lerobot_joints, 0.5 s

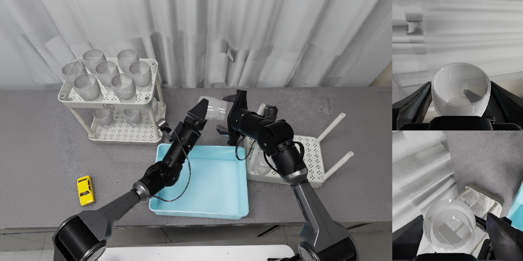R joints 24 89 -101 9 52 110, 415 -94 278, 69 42 -60, -70 16 -70, 81. L joints -41 99 -71 -17 -40 -74, 433 -46 279, 82 -52 25, -22 12 97, 69. Camera 1 -8 852, 52 -1 -85, -2 -100 0
{"right_j1.pos": 23.5, "right_j2.pos": 88.8, "right_j3.pos": -100.7, "right_j4.pos": 9.3, "right_j5.pos": 51.8, "right_j6.pos": 110.2, "right_grip.pos": 81, "left_j1.pos": -41.4, "left_j2.pos": 99.3, "left_j3.pos": -71.4, "left_j4.pos": -17.2, "left_j5.pos": -39.7, "left_j6.pos": -73.8, "left_grip.pos": 70}

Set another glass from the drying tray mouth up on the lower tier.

{"right_j1.pos": 16.6, "right_j2.pos": 79.1, "right_j3.pos": -96.3, "right_j4.pos": 13.5, "right_j5.pos": 59.7, "right_j6.pos": 77.6, "right_grip.pos": 82, "left_j1.pos": -35.5, "left_j2.pos": 90.7, "left_j3.pos": -61.2, "left_j4.pos": -13.1, "left_j5.pos": -41.2, "left_j6.pos": -71.7, "left_grip.pos": 59}
